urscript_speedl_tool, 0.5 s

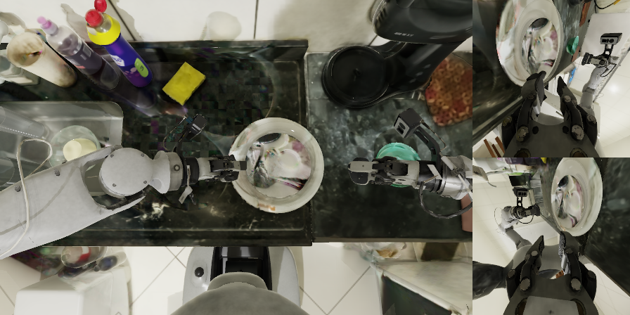R 243 536 66, -90 41 16, 40 91 -8, 29. L -8 560 73, 81 57 13, 56 -82 10, 20. Camera 857, -3 99 17, 100 3 0

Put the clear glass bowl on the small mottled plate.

speedl(in_tool([0.000, 0.000, 0.000, 0.00, 0.00, 0.00]), a=5) # right
rq_move(194) # right
speedl(in_tool([0.012, -0.021, -0.038, 0.08, 0.13, -0.12]), a=5) # left
rq_move(207) # left
